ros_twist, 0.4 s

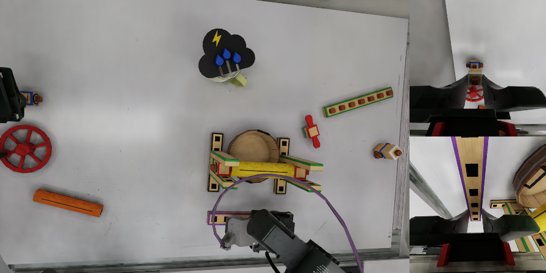R 206 -84 69, 0 2 -100, 100 -4 0, 31. L 487 515 89, 47 -1 -88, 2 -100 2, 31. Camera 449 208 702, -5 -17 -98, 4 -99 16

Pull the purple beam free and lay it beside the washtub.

right_twist: {linear: {x: -0.002, y: -0.002, z: -0.031}, angular: {x: 0.00, y: 0.01, z: 0.00}}
right_gripper: {position: 0.019}
left_twist: {linear: {x: 0.000, y: 0.001, z: -0.013}, angular: {x: -0.01, y: -0.01, z: 0.00}}
left_gripper: {position: 0.020}
